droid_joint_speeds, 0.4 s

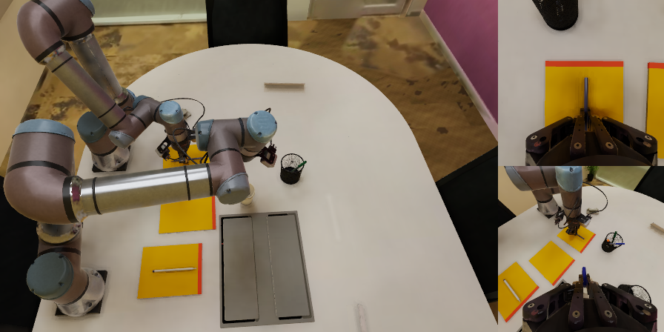R joints 100 -70 76 -86 -70 59, 539 46 266, -23 30 -93, 77 64 2, 9. L joints 58 -96 149 -143 -90 -215, 319 239 18, 0 1 -100, 7 -100 -1, 7. Camera 547 -559 1142, 3 56 -83, 100 -6 0

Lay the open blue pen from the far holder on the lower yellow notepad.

[0.20, 0.16, 0.34, -0.79, -0.54, -0.34, 1.00, 0.00, 0.00, 0.00, 0.01, 0.00, 0.00, 0.99]
